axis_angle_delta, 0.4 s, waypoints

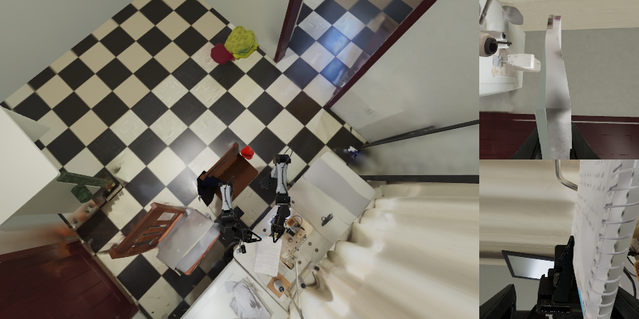R 185 -177 426, 86 50 -5, -4 -3 -100, 65. L 263 -117 396, 47 -88 -6, 8 -2 100, 16. Camera 7 -146 1779, -16 16 -97, 71 70 0

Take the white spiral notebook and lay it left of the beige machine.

right position: 0.5 -1.2 -0.6; rotation: 0.39 0.38 -0.84 2.9; gripper: 6.6
left position: -0.2 0.3 1.0; rotation: -0.88 -0.44 0.17 1.6; gripper: 0.0
